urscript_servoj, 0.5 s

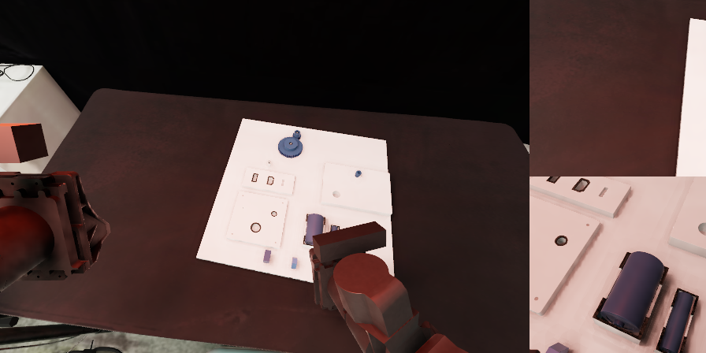R joints 33 90 40 8 14 12, 332 -75 28, 74 19 -64, 24 -97 0, 30. L joints 0 72 71 -41 -2 -1, 335 253 213, 74 3 -67, 3 -100 -1, 25. Camera 225 38 528, 53 0 -85, 1 -100 1
servoj([0.5790, 1.5686, 0.6986, 0.1413, 0.2501, 0.2158]) # right
rq_move(150) # right
servoj([-0.0018, 1.2533, 1.2315, -0.7159, -0.0288, -0.0143]) # left
rq_move(169) # left

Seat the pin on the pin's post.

servoj([0.5795, 1.5729, 0.6943, 0.1521, 0.2477, 0.2217]) # right
rq_move(255) # right
rq_move(168) # left
